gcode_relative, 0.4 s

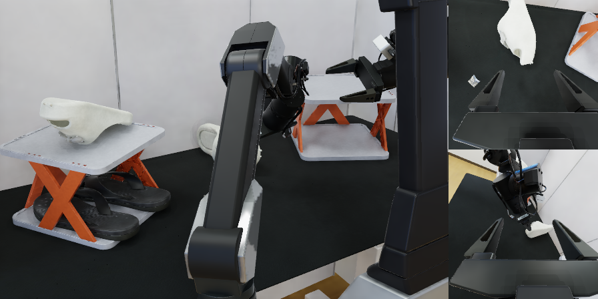R 316 -165 258, 35 93 -13, 87 -28 41, 94. L 426 -39 126, 70 -14 -70, -5 -99 15, 94. Camera -490 621 553, 79 -48 -38, -52 -85 -1

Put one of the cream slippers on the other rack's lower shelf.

T1 G91 G1 X0.0 Y0.0 Z0.0 A0.0 B0.0 C0.0 S94.6
T2 G91 G1 X4.9 Y-2.1 Z-9.4 A0.0 B0.0 C0.0 S94.2
